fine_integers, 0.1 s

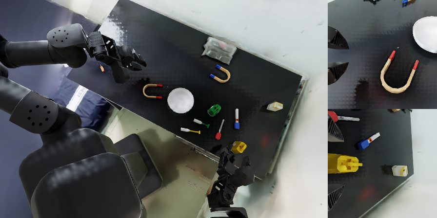R 495 -159 62, 80 32 -50, 37 -93 1, 69. L 317 388 92, 51 -13 -85, -85 11 -52, 23. Camera 228 19 808, 11 19 -98, 87 -49 0
49484,-15920,6211,-25278,-4941,-14532,6927,31677,38778,9174,-18038,20830,-6452,2286

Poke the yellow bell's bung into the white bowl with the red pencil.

49484,-15920,6211,-25278,-4941,-14532,7048,29831,40451,8174,-15192,22675,-4902,2852
